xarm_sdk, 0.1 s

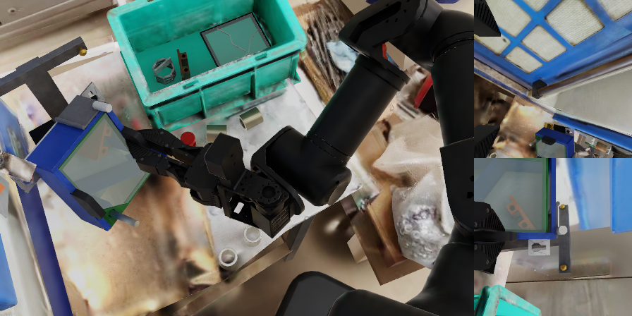R 484 -210 177, 97 -1 -23, -4 -99 -13, 12. L 265 227 540, 56 -11 -82, -18 -98 1, 108. Camera 178 19 1032, 16 -31 -94, -88 -47 0
right.set_servo_cartesian([483.6, -210.1, 177.3, -151.1, -74.7, -30.2])
right.set_gripper_position(96)
left.set_servo_cartesian([265.0, 227.4, 539.9, 179.2, -34.9, -9.6])
left.set_gripper_position(850)

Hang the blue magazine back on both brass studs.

right.set_servo_cartesian([493.7, -204.4, 184.8, -120.9, -79.3, -65.2])
right.set_gripper_position(0)
